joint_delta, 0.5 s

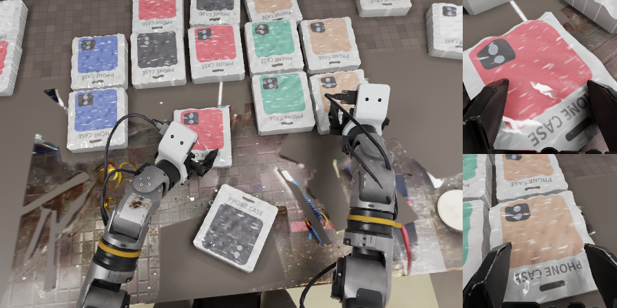R joints -44 -18 -12 28 9 41 6, 458 -228 58, 86 -4 -52, -5 -100 -1, 62. L joints -27 16 -10 -3 -8 49 -18, 382 58 23, 75 -43 -51, -50 -87 0, 63. Camera 101 -14 680, 37 2 -93, 4 -100 0

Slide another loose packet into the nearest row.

R500500500500500500500502 L315430486847520379512501
